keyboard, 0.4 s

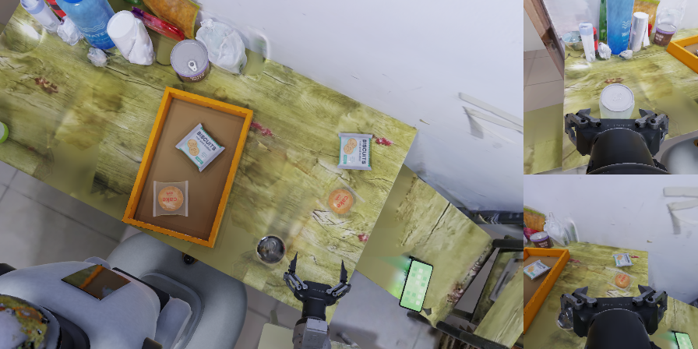R 130 1190 -12, 16 57 80, 98 -2 -18, 102. L -731 1272 324, 47 71 53, 75 0 -66, 101. Camera 1383, 0 99 15, 100 0 0

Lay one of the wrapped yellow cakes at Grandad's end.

L> d2 r65 s1
